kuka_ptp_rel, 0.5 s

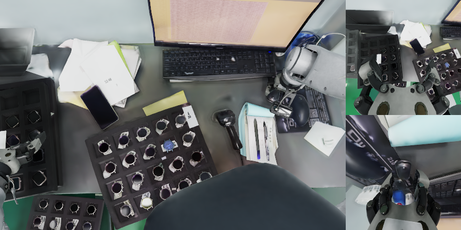R joints 18 -36 -55 -70 -120 -33 -37, 420 -468 29, 1 0 -100, 66 75 1, 54. L joints 79 -54 -111 -124 38 -6 -75, 463 346 323, 79 -22 -57, -26 -96 0, 121. Camera 188 28 1002, 27 -10 -96, -33 -94 0

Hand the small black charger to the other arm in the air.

R: PTP_REL {A1 -2.48, A2 -0.91, A3 0.69, A4 1.66, A5 0.84, A6 0.95, A7 0.88}
R: GRIP(53.9)
